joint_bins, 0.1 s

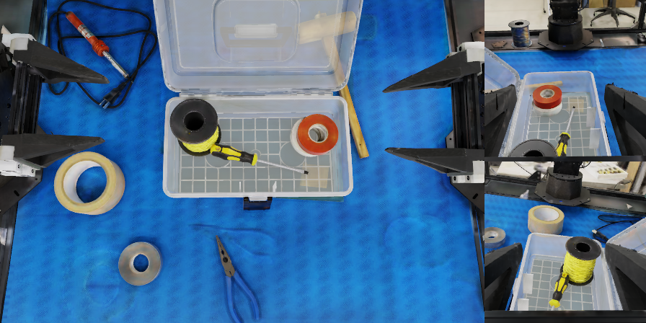R joints 2 -52 67 0 -9 -8, -5 -170 286, -1 99 -11, 99 3 14, 62. L joints 1 -56 69 0 -7 0, 3 181 290, 0 -100 -8, -100 0 -2, 62. Camera -138 10 678, 20 0 -98, 1 -100 0

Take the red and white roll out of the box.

129 136 122 129 138 136 234 131 134 123 129 139 130 253
